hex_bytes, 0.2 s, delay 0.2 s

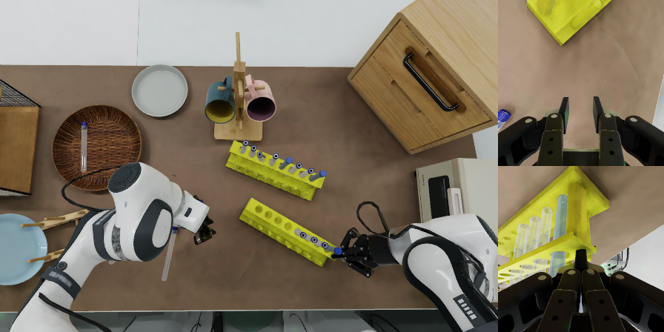R 261 793 -120, -62 75 -23, 34 -1 -94, 0. L -92 815 -45, 36 88 -31, 26 -42 -87, 31. Camera 897, 2 99 16, 100 -2 0

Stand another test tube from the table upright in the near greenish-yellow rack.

800800800800800800FFD72079F837855734671A78
